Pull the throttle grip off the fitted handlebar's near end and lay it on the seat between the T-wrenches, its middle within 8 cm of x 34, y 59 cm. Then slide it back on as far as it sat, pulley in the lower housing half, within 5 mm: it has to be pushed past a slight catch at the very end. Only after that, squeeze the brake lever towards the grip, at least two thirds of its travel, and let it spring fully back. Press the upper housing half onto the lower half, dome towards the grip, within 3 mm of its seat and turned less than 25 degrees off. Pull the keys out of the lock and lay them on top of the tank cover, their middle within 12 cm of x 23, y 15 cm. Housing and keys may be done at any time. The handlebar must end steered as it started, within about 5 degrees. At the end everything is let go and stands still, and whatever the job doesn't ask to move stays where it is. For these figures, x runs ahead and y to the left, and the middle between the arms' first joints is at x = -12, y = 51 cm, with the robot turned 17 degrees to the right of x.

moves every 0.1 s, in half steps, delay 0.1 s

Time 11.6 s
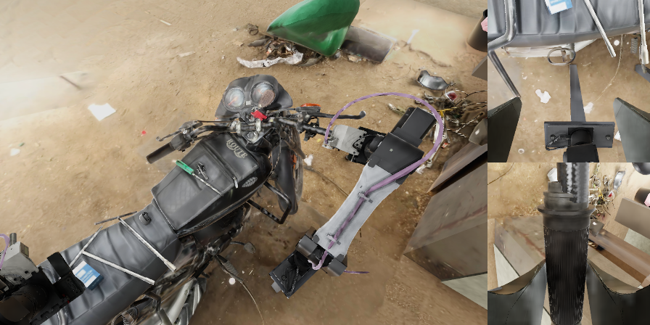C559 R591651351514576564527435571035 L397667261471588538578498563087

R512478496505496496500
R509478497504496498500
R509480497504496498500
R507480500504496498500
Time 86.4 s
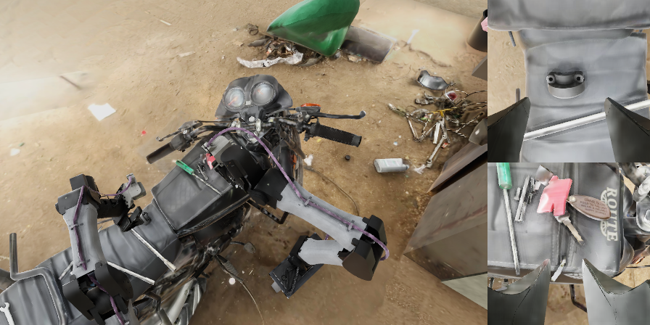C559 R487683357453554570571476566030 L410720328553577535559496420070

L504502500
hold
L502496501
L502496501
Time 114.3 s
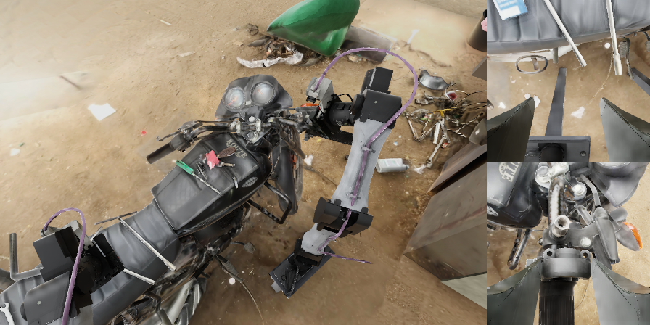C559 R549651377439558554546471584047 L412680277471588538578499563062

R486498484
R489500488
R492502495
R492504497
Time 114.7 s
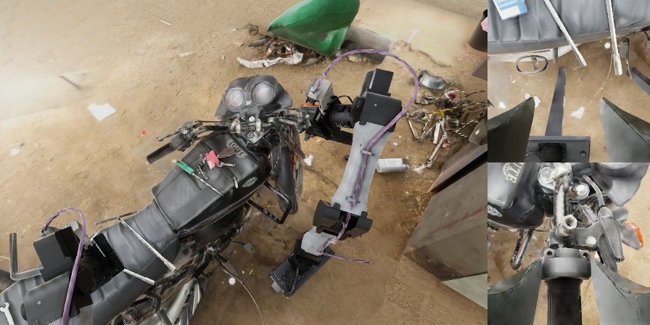C559 R548650375439558554547471583047 L412680277471588538578499563062

R492502497
R492502497
R492502497
R492502497
R492502497
R492502497
R492502497
R494500498
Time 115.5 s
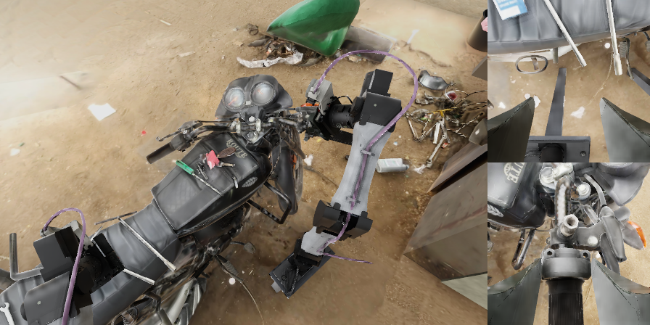C559 R548651375439558554547472584047 L412680277471588538578499563062

R494498498
R494498501
R494498501
R494498501
R494498501
R494498501
R496498502
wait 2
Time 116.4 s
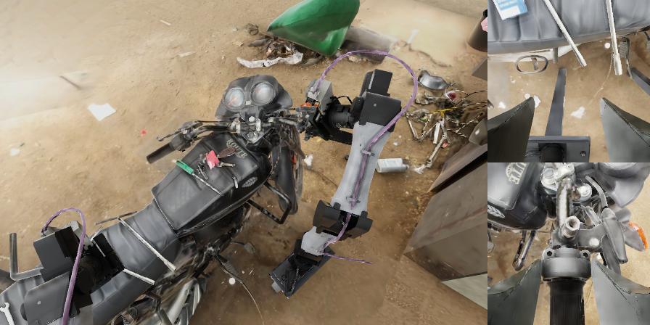C559 R548651375438557553547473584047 L412680277471588538578499563062

hold
hold
hold
hold
R501502503
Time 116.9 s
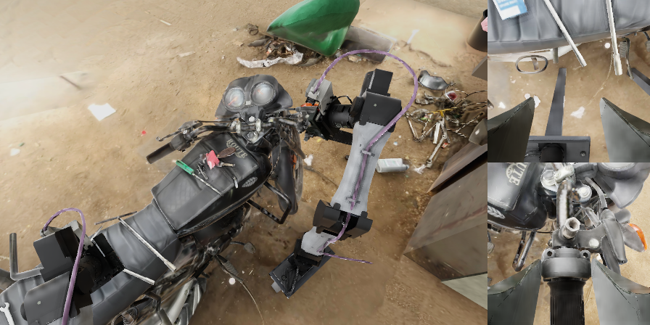C559 R548650375438557554547472584047 L412680277471588538578499563062

R501504503
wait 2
R502500501
R505500503
R504500505
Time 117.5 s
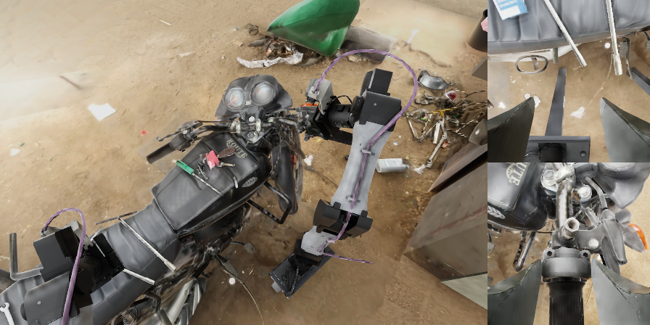C559 R548650375438557553547473584047 L412680277471588538578499563062

R504500505
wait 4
R506504502499500502490
R509508501496500502490
R509512501
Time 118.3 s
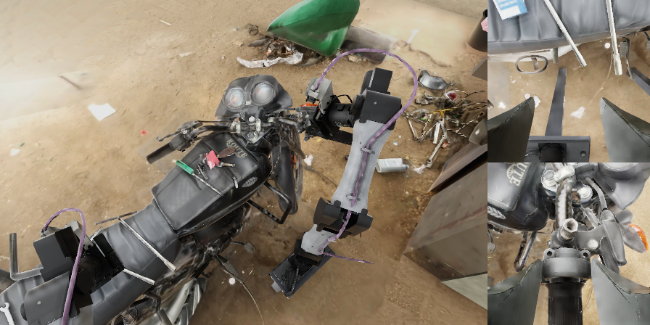C559 R547651376437557552547474585047 L412680277471588538578499563062

R511514502497502501490
R512516500496502502490
R512522500495502504490
R510526499495502504490
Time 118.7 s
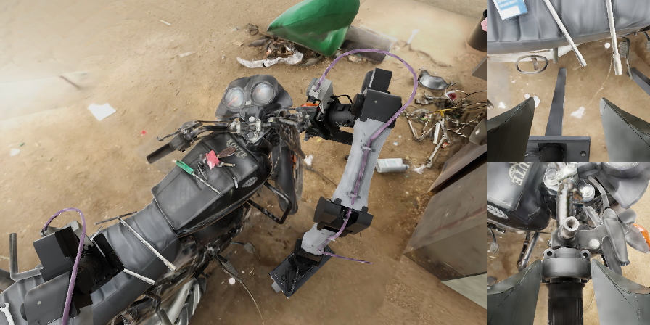C559 R548652376436557551547476585047 L412680277471588538578499563062

R510526499493504503490
R509518497
R507518497
R506514499
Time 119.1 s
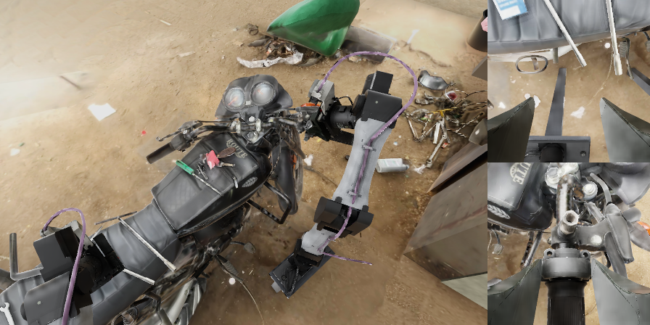C559 R549654376435557551548479585047 L412680277471588538578499563062

R504512498
R505512496
R505512496
R505512496
R505512496
R505512496
R504510498
R504510498
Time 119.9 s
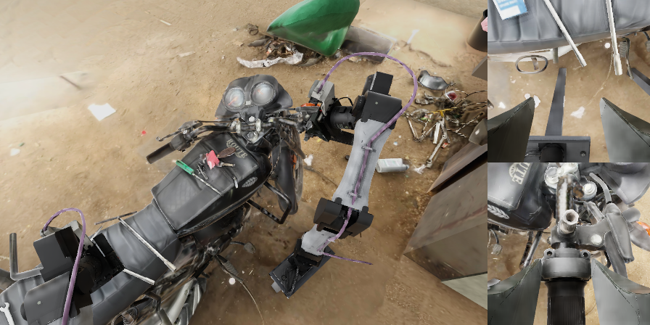C559 R549654376436557551548478585047 L412680277471588538578499563062

R504510498
R504510498
R504510498496500500514
R504510498496500500512
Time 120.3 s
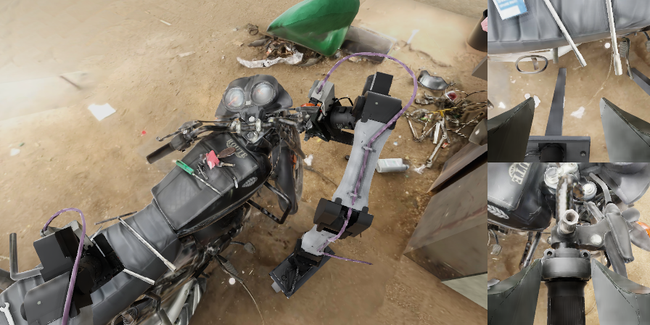C559 R549654376436557551548478585047 L412680277471588538578499563062

R504510498496500500511
R504508500
R504506500
R504506500
R499500497499500497500
R496494495502500494500
R493486493504500491500
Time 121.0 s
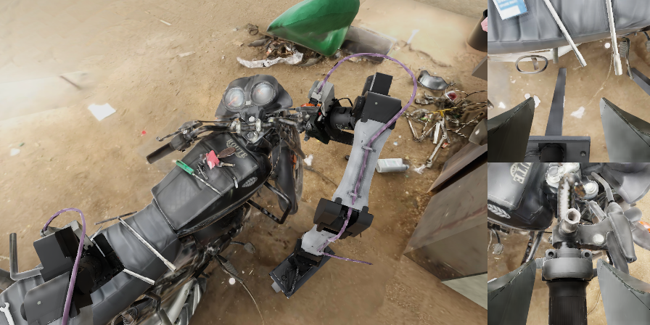C559 R549654376436557551548479585058 L412680277471588538578499563062

R491478492508498488500
R483464486513498487500
R479452481518496488500
R472456466514498490500
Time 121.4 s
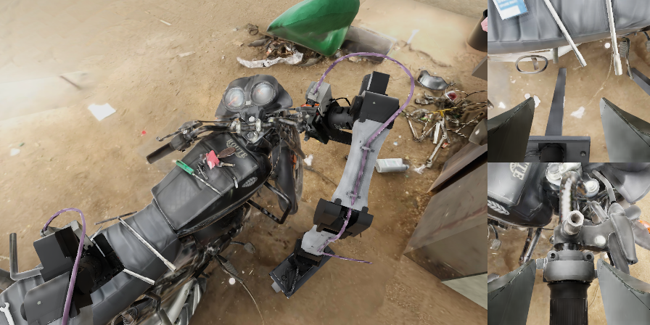C559 R548654375437559550546476586058 L412680277471588538578499563062

R468462453508502495500
R475482458502504501500
R487506468495506504500
R501522487489506502500
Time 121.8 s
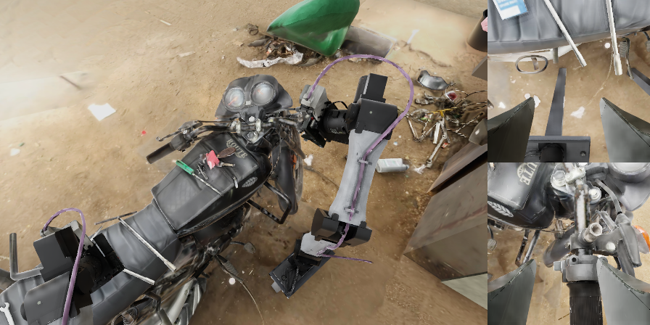C559 R544650369438559552545471585058 L412680277471588538578499563062

R508526495487506501500
R516530498487508499500
R523538498484510495500
R526546500481512493500
